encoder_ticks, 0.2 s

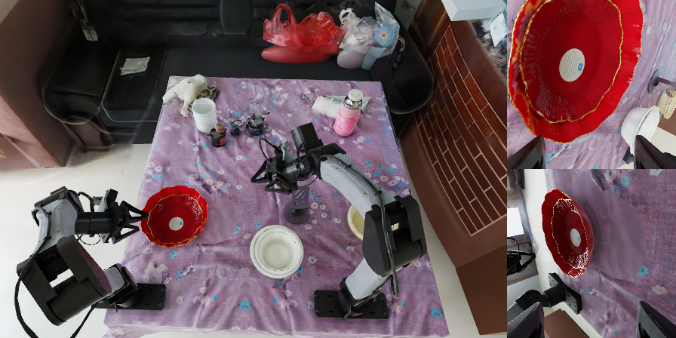R joints 24 94 71 -42 -45 34, 291 -53 179, -1 77 -64, 0 -64 -77, 59. L joints 37 70 41 -72 46 10, 181 297 123, 33 -65 -68, 39 -57 73, 59. Camera -155 -43 948, 54 2 -84, 4 -100 0
2317,3119,2859,1571,1532,2437,59,2469,2841,2510,1232,2571,2158,59

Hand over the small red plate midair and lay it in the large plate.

2317,3119,2859,1571,1532,2438,60,2477,2838,2559,1202,2578,2179,60
